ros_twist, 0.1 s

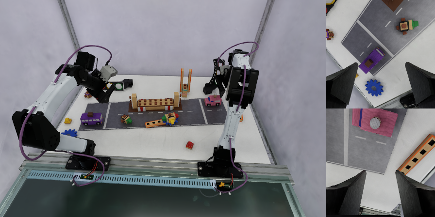R 396 -373 134, 27 14 -95, 35 -94 -4, 55. L 248 265 225, 59 -23 -77, -62 -74 -26, 87. Camera -459 -83 819, 72 5 -69, 6 -100 -1

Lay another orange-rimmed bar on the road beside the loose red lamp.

right_twist: {linear: {x: -0.011, y: -0.105, z: -0.030}, angular: {x: 0.00, y: -0.05, z: -0.47}}
right_gripper: {position: 0.054}
left_twist: {linear: {x: 0.022, y: 0.051, z: 0.021}, angular: {x: -0.23, y: -0.07, z: 0.31}}
left_gripper: {position: 0.087}
